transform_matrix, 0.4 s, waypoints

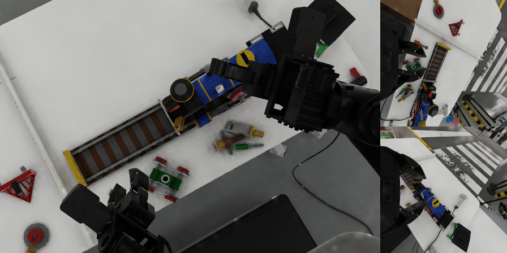R 425 -185 252, 56 7 -83, -54 -72 -43, 78. L 357 98 146, 53 -15 -84, 24 -92 31, 38. Camera 216 34 1101, 18 -11 -98, -52 -86 0
right matrix: 0.630 -0.540 0.558 0.425 -0.686 -0.724 0.074 -0.185 0.364 -0.429 -0.827 0.252; gripper: 0.078
left matrix: 0.818 0.236 0.525 0.357 0.362 -0.920 -0.150 0.098 0.448 0.313 -0.838 0.146; gripper: 0.038

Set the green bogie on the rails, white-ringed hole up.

right matrix: 0.607 -0.764 0.221 0.460 -0.794 -0.593 0.129 -0.135 0.032 -0.254 -0.967 0.241; gripper: 0.034
left matrix: 0.884 0.446 0.141 0.362 0.464 -0.875 -0.137 0.066 0.062 0.186 -0.980 0.112; gripper: 0.037
